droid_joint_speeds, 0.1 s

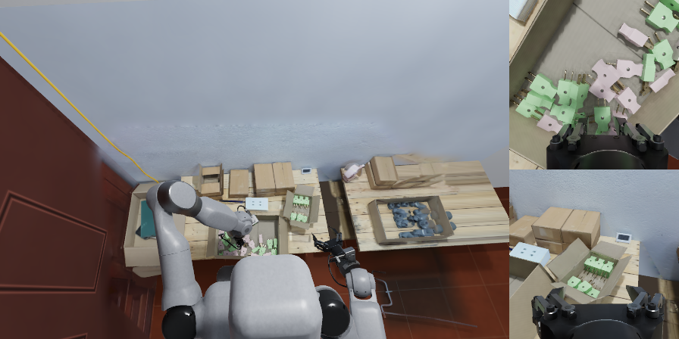R joints -124 67 69 136 30 -26 -25, 298 -319 194, 78 22 -58, 27 -96 -1, 88. L joints 131 83 -66 -113 -138 36 -25, 286 89 74, -9 14 -99, -85 -53 0, 36. Camera 54 -9 1369, 44 -1 -90, -6 -100 -1

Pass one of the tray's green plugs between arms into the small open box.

[0.00, 0.00, 0.00, 0.00, 0.00, 0.00, 0.00, 0.00, 0.08, 0.01, 0.03, 0.04, 0.05, -0.05, -0.01, 0.59]
